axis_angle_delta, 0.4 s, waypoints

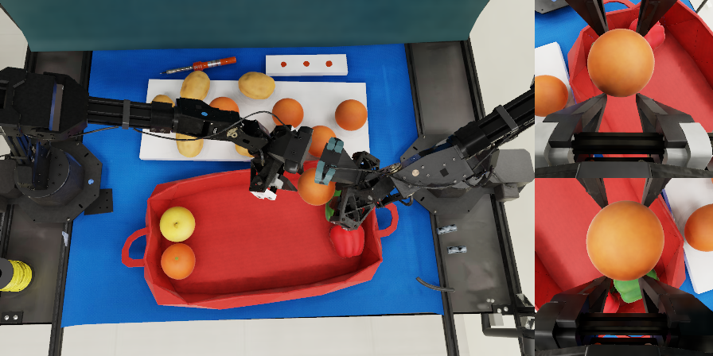R -81 -176 143, 14 39 -91, 92 -39 -3, 34. L -48 -99 149, -28 -60 -75, -92 39 3, 35. Camera -300 -30 977, 30 -1 -95, -2 -100 0

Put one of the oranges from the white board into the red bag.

right position: -4.7 1.4 -4.0; rotation: 0.29 -0.95 -0.09 3.3
left position: -5.4 0.8 -3.9; rotation: -0.36 -0.79 -0.49 2.2; gripper: 3.4
